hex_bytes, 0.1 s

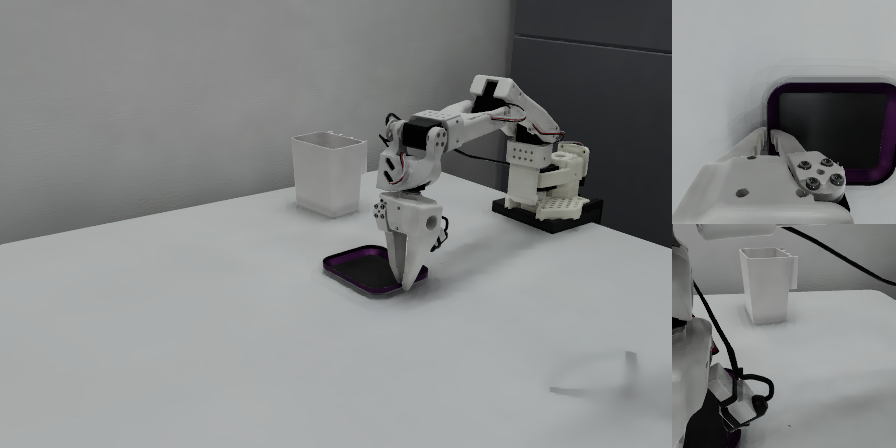R 67 325 700, -10 99 -10, -60 2 80, 4. Camera 340, 0 35 94, 100 0 0

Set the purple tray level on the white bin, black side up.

7FB8027FF800800800FFF
